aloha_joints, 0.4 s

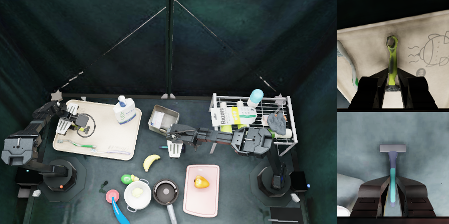R joints -21 28 -2 -1 65 163, 148 -28 15, 1 -1 -100, -100 2 -1, 7. L joints 93 -9 49 -14 54 117, 234 436 19, -3 -20 -98, 96 -27 2, 16. Camera -297 3 1304, 44 0 -90, 3 -100 1
[1.618, -0.165, 0.851, -0.243, 0.942, 2.038, 0.29, -0.365, 0.481, -0.031, -0.012, 1.129, 2.845, 0.13]

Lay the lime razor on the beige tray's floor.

[1.620, -0.151, 0.846, -0.245, 0.945, 2.038, 0.19, -0.358, 0.472, -0.030, -0.004, 1.128, 2.848, 0.01]
